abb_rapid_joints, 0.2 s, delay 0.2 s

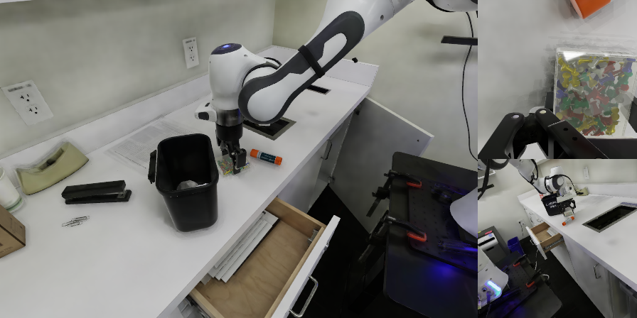R joints -2 43 17 -93 -15 134 -38, 676 140 13, 1 0 -100, -84 54 -1, 70. Camera 398 609 502, 36 -67 -65, -89 -46 -1
MoveAbsJ [-2.4,42.6,16.6,-93.0,-15.5,133.6,-37.9], vmax, fine, tool0;
g_MoveTo 69.7;

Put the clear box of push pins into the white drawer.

MoveAbsJ [-3.4,38.1,17.9,-93.7,-14.2,129.6,-38.6], vmax, fine, tool0;
g_MoveTo 29.9;
